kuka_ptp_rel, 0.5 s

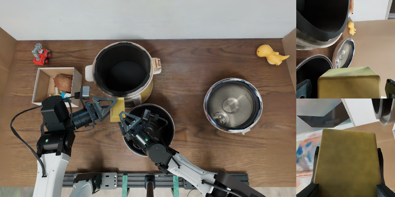R joints 60 91 33 68 15 104, 261 108 267, 70 69 17, -8 31 -95, 47. L joints 6 66 50 -23 61 -50, 300 137 272, 47 -82 -31, 9 -30 95, 79. Camera 156 0 858, 27 1 -96, 0 -100 -1

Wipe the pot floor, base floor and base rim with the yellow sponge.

R: GRIP(43.2)
L: PTP_REL {A1 -0.06, A2 -0.09, A3 -0.24, A4 0.40, A5 -0.02, A6 0.29}
L: GRIP(58.1)
